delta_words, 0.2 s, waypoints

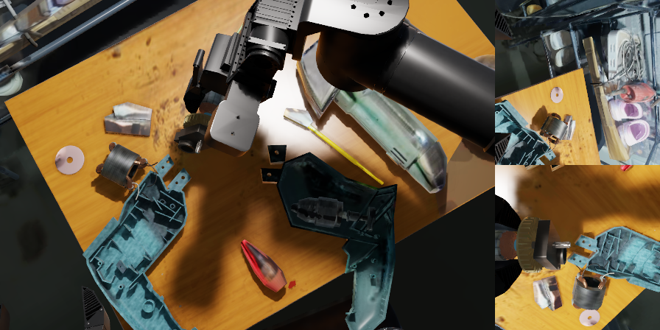R -50 949 238, -32 93 -16, -92 -27 30, 31. L -246 897 -4, -17 58 79, 98 0 21, 94. Camera 1037, 0 99 17, 100 0 0

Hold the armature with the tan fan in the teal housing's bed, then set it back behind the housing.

R left 48 up 2 near 84 cw 11 close 31
